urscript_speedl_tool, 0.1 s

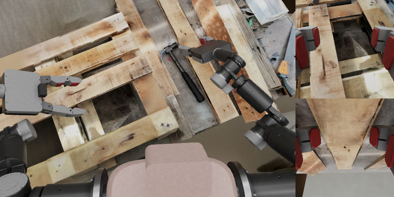R 209 1188 666, -25 77 59, -93 -2 -37, 88. L -269 970 321, 75 64 14, 17 2 -99, 106. Camera 1213, -1 95 31, 100 1 0

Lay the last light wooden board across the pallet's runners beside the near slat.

speedl(in_tool([-0.024, -0.009, -0.036, 0.00, 0.00, 0.00]), a=5) # right
rq_move(163) # right
speedl(in_tool([0.000, 0.000, 0.000, 0.00, 0.00, 0.00]), a=5) # left
rq_move(0) # left
